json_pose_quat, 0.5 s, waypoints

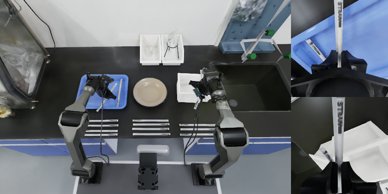R 399 -302 177, 28 -11 -95, 46 89 3, 4. L 427 253 71, 15 -4 -99, 45 89 4, 6. Camera -82 -7 970, 49 2 -87, 1 -100 -1
{"right": {"position": [0.399, -0.302, 0.177], "rotation": [0.149, 0.233, 0.961, -0.023], "gripper": 0.004}, "left": {"position": [0.427, 0.253, 0.071], "rotation": [0.080, 0.234, 0.969, -0.001], "gripper": 0.006}}

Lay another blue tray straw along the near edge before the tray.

{"right": {"position": [0.336, -0.305, 0.147], "rotation": [0.139, 0.360, 0.921, -0.049], "gripper": 0.000}, "left": {"position": [0.389, 0.267, 0.073], "rotation": [0.084, 0.365, 0.927, 0.004], "gripper": 0.000}}
